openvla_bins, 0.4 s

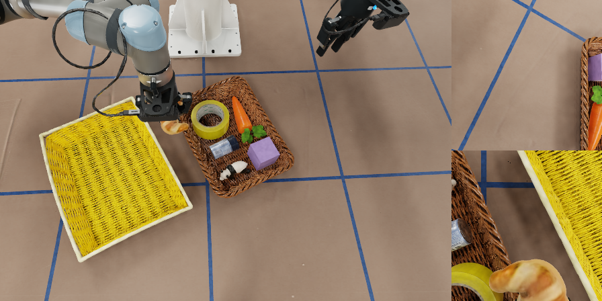R -155 -90 793, -3 42 90, -100 7 -6, 45. L 267 -262 755, -23 51 83, -84 33 -44, 56. Camera 803, 3 -43 -90

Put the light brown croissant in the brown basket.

162 117 140 128 118 106 16 128 128 128 128 128 128 161
